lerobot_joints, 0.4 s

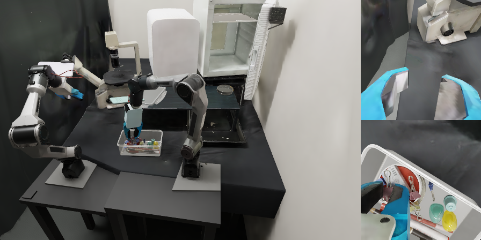R joints 63 86 -64 1 60 167, 138 18 68, 10 17 -98, 51 -86 -10, 17. L joints 9 51 -66 -1 66 142, 270 324 202, 72 2 -69, 6 -100 3, 40. Camera -714 -240 786, 81 2 -58, 3 -100 1
{"right_j1.pos": 63.5, "right_j2.pos": 86.3, "right_j3.pos": -63.8, "right_j4.pos": 0.8, "right_j5.pos": 59.9, "right_j6.pos": 167.4, "right_grip.pos": 12, "left_j1.pos": 9.3, "left_j2.pos": 51.2, "left_j3.pos": -65.9, "left_j4.pos": -0.8, "left_j5.pos": 65.8, "left_j6.pos": 141.6, "left_grip.pos": 30}

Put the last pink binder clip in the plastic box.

{"right_j1.pos": 63.3, "right_j2.pos": 86.8, "right_j3.pos": -64.5, "right_j4.pos": 0.6, "right_j5.pos": 57.7, "right_j6.pos": 167.2, "right_grip.pos": 4, "left_j1.pos": 9.3, "left_j2.pos": 51.2, "left_j3.pos": -65.9, "left_j4.pos": -0.8, "left_j5.pos": 65.8, "left_j6.pos": 141.6, "left_grip.pos": 30}
